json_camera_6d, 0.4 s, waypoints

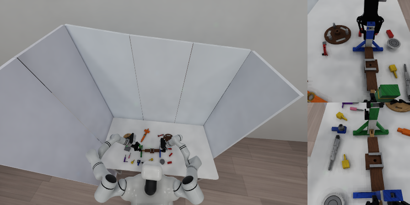R 83 490 1227, -37 58 73, 2 -78 63, 24. L -140 461 1195, 60 51 62, -1 78 -63, 24. Camera 1334, -2 -63 -77
{"right": {"position": [0.083, 0.490, 1.227], "rotation": [-0.928, -0.247, -0.278, 0.018, -0.777, 0.629], "gripper": 0.024}, "left": {"position": [-0.140, 0.461, 1.195], "rotation": [0.800, -0.369, -0.473, -0.013, 0.777, -0.630], "gripper": 0.024}}

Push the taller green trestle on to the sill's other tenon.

{"right": {"position": [0.082, 0.491, 1.227], "rotation": [-0.928, -0.245, -0.280, 0.015, -0.777, 0.630], "gripper": 0.000}, "left": {"position": [-0.126, 0.462, 1.195], "rotation": [0.804, -0.363, -0.472, -0.022, 0.774, -0.632], "gripper": 0.000}}
